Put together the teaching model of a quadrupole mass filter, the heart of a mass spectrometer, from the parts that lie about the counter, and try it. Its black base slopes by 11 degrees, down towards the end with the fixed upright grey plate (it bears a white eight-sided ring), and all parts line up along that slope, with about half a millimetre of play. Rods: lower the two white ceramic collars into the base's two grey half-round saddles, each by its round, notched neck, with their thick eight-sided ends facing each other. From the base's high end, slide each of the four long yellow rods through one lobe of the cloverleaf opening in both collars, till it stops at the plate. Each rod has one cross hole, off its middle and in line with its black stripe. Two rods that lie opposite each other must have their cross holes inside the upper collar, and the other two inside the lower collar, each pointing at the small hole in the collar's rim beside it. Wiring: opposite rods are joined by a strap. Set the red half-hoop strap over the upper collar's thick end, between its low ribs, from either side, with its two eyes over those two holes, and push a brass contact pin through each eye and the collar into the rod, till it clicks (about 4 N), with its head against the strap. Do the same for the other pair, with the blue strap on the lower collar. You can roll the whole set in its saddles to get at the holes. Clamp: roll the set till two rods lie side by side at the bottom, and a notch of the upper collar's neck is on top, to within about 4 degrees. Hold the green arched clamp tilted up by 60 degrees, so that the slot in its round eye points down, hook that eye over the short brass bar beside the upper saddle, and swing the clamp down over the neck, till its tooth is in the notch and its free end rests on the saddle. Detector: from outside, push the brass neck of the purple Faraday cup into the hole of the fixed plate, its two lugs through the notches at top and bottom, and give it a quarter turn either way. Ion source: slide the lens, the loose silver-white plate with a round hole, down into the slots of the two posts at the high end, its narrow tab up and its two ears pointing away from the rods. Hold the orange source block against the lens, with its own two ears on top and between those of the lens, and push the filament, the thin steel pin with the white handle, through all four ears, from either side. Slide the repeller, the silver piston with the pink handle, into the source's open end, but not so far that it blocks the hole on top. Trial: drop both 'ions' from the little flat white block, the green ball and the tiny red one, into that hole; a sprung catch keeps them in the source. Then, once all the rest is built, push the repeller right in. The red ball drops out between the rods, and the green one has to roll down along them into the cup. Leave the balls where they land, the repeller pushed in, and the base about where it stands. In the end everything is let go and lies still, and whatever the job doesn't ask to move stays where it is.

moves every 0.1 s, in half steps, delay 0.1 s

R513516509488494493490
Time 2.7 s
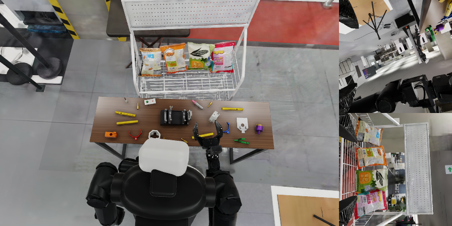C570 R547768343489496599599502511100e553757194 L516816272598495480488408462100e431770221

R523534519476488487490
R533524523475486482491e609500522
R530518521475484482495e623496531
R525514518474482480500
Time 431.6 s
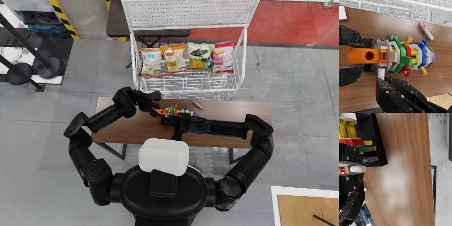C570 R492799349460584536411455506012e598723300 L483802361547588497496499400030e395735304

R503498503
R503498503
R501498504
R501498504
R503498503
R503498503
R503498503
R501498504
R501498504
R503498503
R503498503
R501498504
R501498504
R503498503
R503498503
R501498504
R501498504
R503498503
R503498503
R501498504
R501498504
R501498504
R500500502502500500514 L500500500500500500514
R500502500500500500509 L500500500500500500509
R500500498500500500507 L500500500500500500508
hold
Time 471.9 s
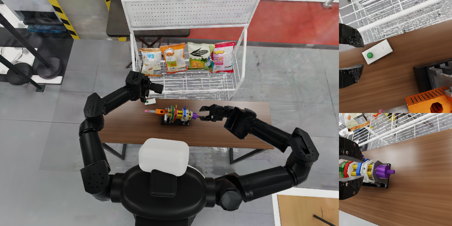C570 R542787354453584528491527404027e620697274 L460813389500600500468500405034e416719321

L502534500
L500528498
L498524499
L498520499
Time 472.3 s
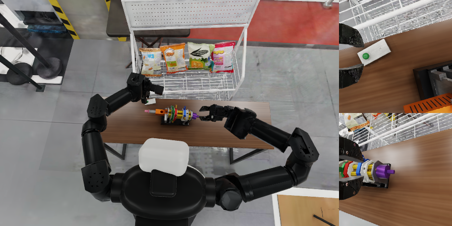C570 R542787354453584528491527404027e620697274 L460819389500600500468500405034e418722321

L498516500
L498512500
L496512499
L498514499
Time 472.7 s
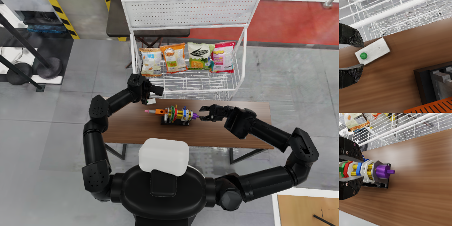C570 R542787354453584528491527404027e620697274 L460822389500600500468500405034e419723321

L498516500
L498510500500500502466
L498504500500500502466
L498502500500500502475
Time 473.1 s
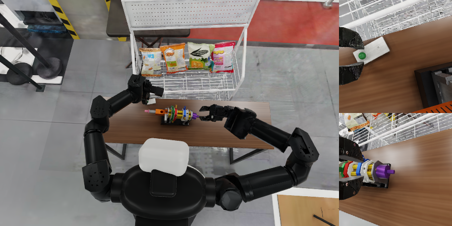C570 R542787354453584528491527404027e620697274 L460824389500600500469500405020e420724321

L500502500500500500487
L498500500500500500488
L498500500500500500488
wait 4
L500476498
L501450498
L517422485501500504490
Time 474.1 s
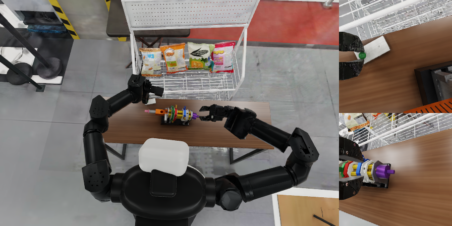C570 R542787354453584528491527404027e620697274 L460821389499600499469499405014e419723321

L532408473502500508490
L551410458502504508490
L554416451502504508490
L558426444500504508490
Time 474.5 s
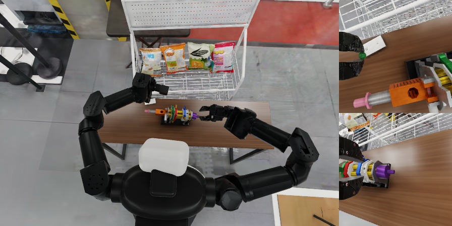C570 R542787354453584528491527404027e620697274 L466805382494600500470498405014e416714323

L564430443501504510490
L560446445502504508490
L551462456501504506490e529488507
L536474464e524494506
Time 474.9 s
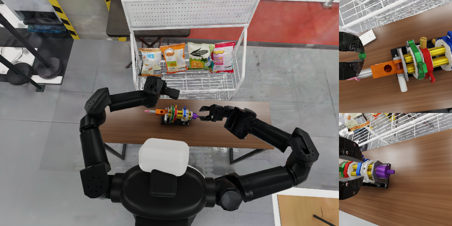C570 R542787354453584528491527404027e620697274 L477792371488599500470496405014e421708325

L535480468500502502490
L520488482
L517500485
L515508484500500502490
